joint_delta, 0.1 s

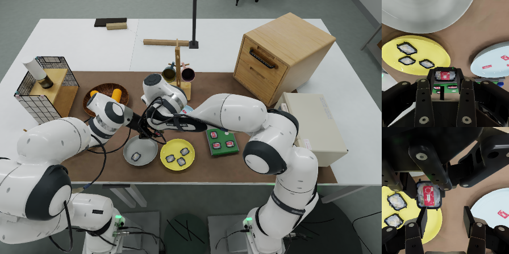R joints 34 21 16 -97 -9 117 -33, 415 117 130, 0 -1 -100, 100 0 0, 53. L joints -8 -16 -11 -150 -59 129 -66, 392 151 117, 1 -65 -76, 100 2 -1, 37. Camera -156 -12 1037, 53 -2 -85, -1 -100 2

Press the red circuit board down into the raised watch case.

R506524501531495492494499 L500500500500500500500463
